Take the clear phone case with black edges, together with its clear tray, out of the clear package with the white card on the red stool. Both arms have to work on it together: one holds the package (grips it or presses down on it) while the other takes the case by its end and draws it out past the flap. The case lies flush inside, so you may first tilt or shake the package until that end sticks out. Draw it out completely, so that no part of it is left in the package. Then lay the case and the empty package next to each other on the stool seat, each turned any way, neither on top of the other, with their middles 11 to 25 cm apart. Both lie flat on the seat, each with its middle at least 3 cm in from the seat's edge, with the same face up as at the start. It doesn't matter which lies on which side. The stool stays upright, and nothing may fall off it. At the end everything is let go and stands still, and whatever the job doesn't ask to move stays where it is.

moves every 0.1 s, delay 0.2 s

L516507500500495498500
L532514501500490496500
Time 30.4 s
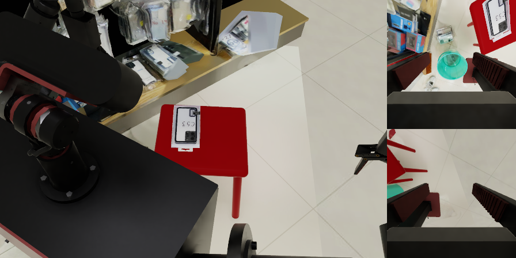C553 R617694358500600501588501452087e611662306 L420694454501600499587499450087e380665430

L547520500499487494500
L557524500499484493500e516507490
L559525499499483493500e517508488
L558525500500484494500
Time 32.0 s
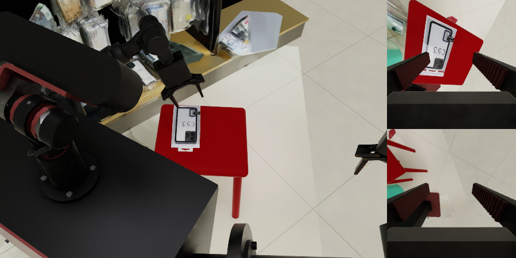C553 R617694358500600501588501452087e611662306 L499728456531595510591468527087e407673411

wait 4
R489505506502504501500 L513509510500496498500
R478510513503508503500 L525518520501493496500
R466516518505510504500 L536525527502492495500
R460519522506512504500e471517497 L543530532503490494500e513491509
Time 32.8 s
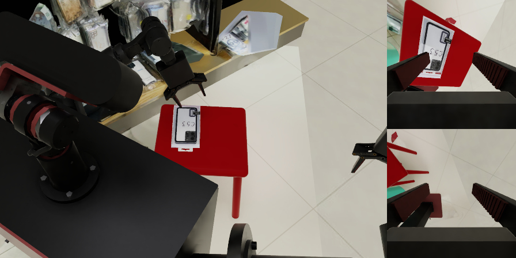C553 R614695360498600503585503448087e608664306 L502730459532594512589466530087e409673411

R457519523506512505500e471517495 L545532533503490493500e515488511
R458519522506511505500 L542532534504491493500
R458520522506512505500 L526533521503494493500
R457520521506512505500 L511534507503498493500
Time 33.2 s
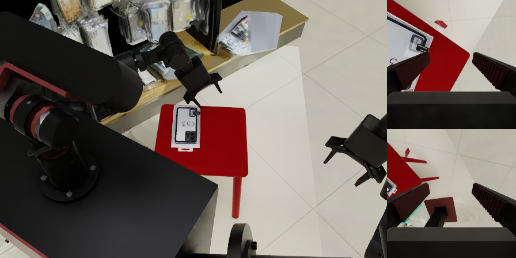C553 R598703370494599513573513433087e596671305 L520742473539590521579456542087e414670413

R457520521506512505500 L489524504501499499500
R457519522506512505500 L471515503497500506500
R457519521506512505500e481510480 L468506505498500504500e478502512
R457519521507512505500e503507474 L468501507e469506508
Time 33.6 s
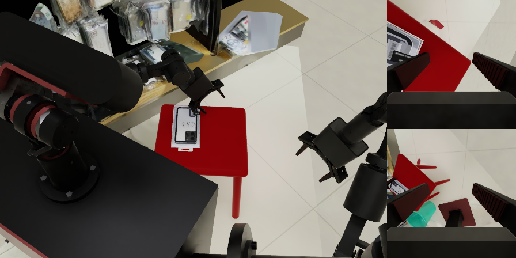C553 R581711380491597524558525422087e581677301 L521754477542588524576452543087e413671412

R458520519508509505500 L464502505
R458520518509509505500 L464502502
R458520517510508505500e531498472 L465501499
R458520515511506505500e512502471 L465502498
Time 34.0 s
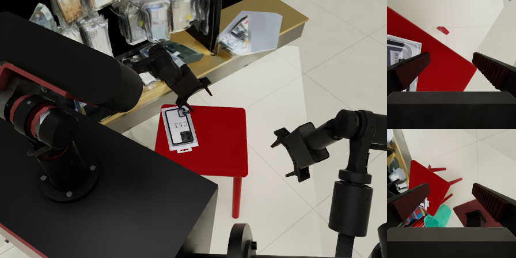C553 R563718390489592537538538416087e580680292 L508754479540588524577453543087e403673414

R460519513512506506500 L471502497
R460517512513506507500 L477502496
R462515509514504507500e486505458 L489485497502500495500
R464514506515503507500e488502456 L498470499505500490500
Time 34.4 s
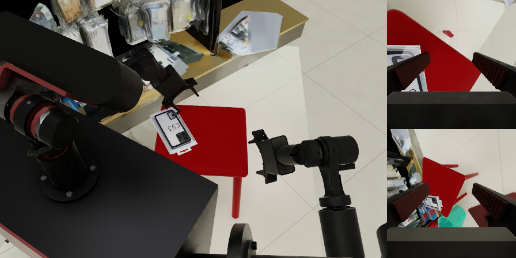C553 R546725398486583555524556421087e583681278 L496754478540588524577453543087e391676411

R470512503516501505500 L487472493508498486500
R472511500515500505500 L473479486510497484500
R476510498515499506500 L461490479510497485500e431503440
R478509497515498505500 L456496477510496485500e433494435
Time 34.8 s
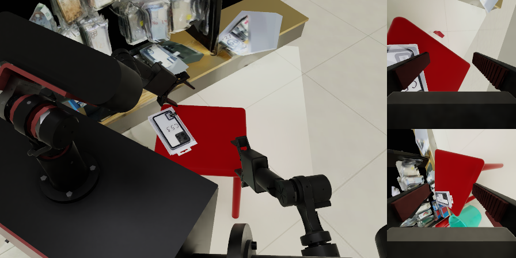C553 R532729402481565573515576436087e578682261 L492742476554577532567437539087e377679400

R481508496515497504500 L452498476510496485500
R480507496516497505500 L453499475509496484500
R481507497516497504500 L453499476509496484500
R481508496516497504500 L454499475510496485500
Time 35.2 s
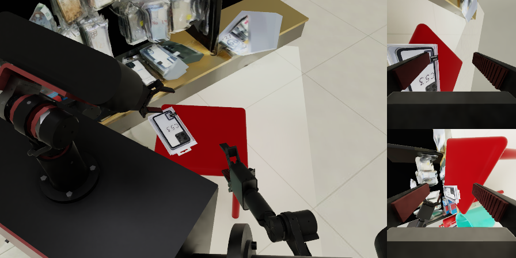C553 R523731402475544586511590457087e579680251 L476738468569556546547417530087e352677374

R481507497516497504500 L455507474510497485500
R480506498516496504500 L457514474510498484500
R483504499513497503500 L466517478508499488500
R487504499510498502500 L476516483506500491500
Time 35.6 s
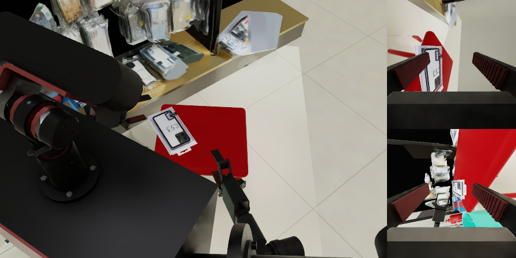C553 R515734401469520593505598480087e581680253 L458737458577529557523404517087e340669357

R493501500505499501500 L488508492503501495500e499502511
R498501500 L496504498e497500508
hold
hold
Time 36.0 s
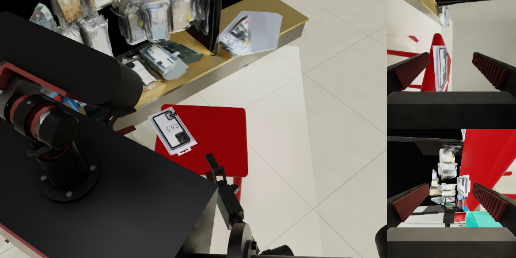C553 R511735400466509594503600492087e579681259 L449743452580517558514401510087e339668358

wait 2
L503507503501505499473
L505514505501510498473
L506521510502514499481
L507524511503517499500
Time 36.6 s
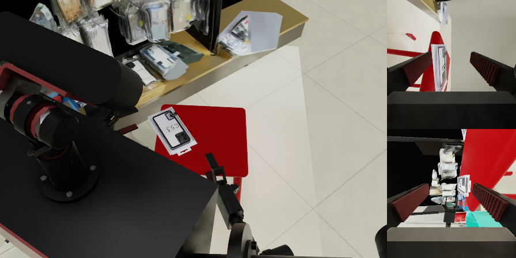C553 R511735400466509594503600492087e579681259 L450744453583515554512401509070e340669365

L513522513504516499500
L518519514503514499500
L520511511501508499500
L522503509501503500500
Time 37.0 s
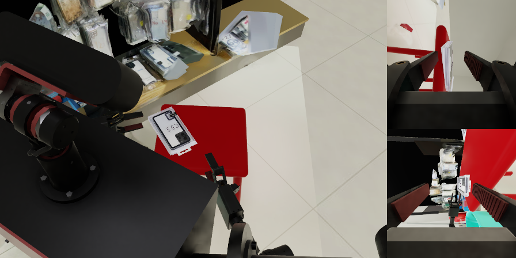C553 R511735401466509594503600492087e579681259 L453753457593512535511401504058e347674387

L518501506
L513501504
L507501502
L502500500
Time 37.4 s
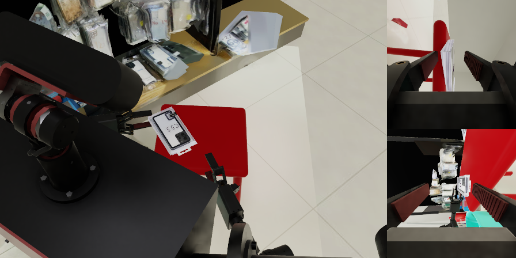C553 R511735401466509594503600492087e579681259 L461755461595511531510401502058e357676395

hold
hold
L500499500500500500460
L500497500500500500460
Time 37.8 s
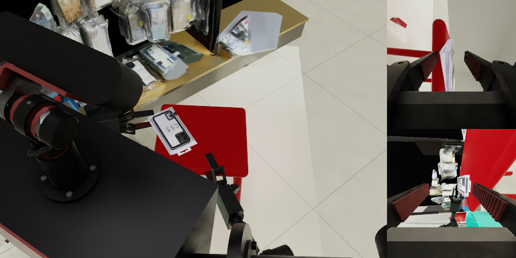C553 R511735401466509594503600492087e579681259 L462755461595511531510401502058e358677396

L500497500500500500467
L500497500500500500487
L501487501502500500494
L501478502504500500494
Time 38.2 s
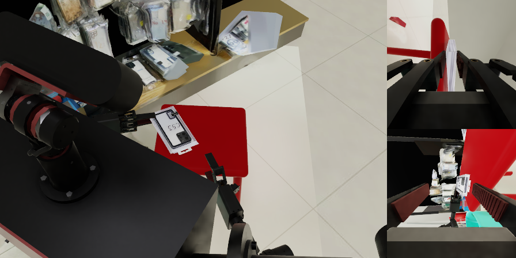C553 R511735401466509594503600492087e579681259 L463754461595511530510401503021e356676395

L503478507511500503494
L506481511519499506504
L507475502518499507500
L506469493516500508500
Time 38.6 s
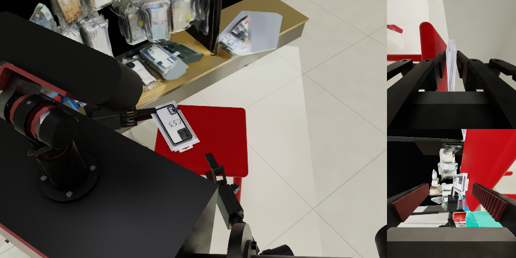C553 R511735401466509594503600492087e579681259 L464747462594510532514402489021e349674393

L504473490512500507500
L502480492509500505500
L500489496505500502500
L500497499
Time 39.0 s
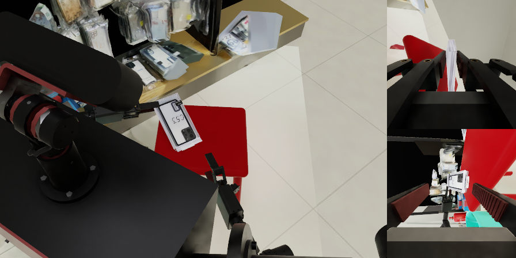C553 R511735401466509594503600492087e579681259 L467736460593513534524409468021e341671386

hold
hold
hold
R497502505500498501469 L497511504494500498500
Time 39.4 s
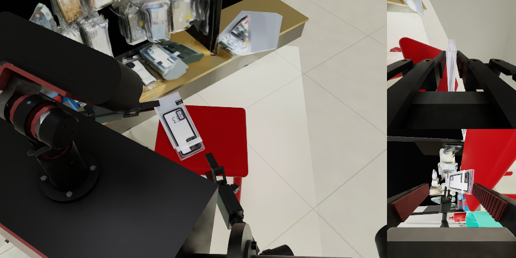C553 R511735401466509594503600492087e579681259 L468734460593512534525410465021e340670385

R493503510499497501469 L494522508488500495500
R490504515499495501478 L494532511485500492500
R489504518499494502500 L495538512482500490500
R489505520500494501505 L497518510482500490500
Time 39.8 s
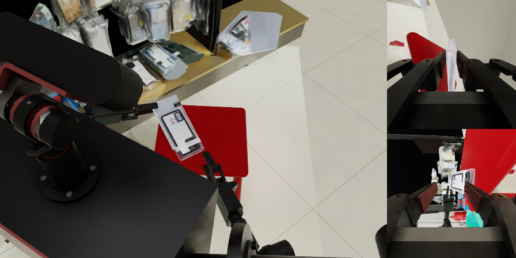C553 R509736403463509592502600491055e580681264 L465741462594512533520405477021e344672389

R488505519500494501500 L498498506483501490500
R488505519500494501500 L500487502487501492500
R488504520500494501500 L500484502491500495500
R487504523500496500500 L500490501496500497500
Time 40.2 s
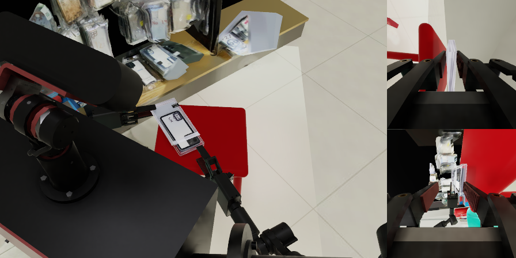C553 R504738411455509589500599490054e582681277 L464746465595506530505400504021e354675397

R485501526 L499498501
R487500522
R490500517
R494500509
